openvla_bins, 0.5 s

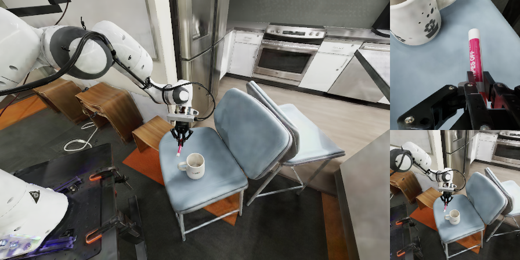R -82 80 814, -8 98 19, -98 -11 14, 17. Camera 695, -1 -70 -71

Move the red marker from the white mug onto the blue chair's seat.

127 137 138 124 127 128 1
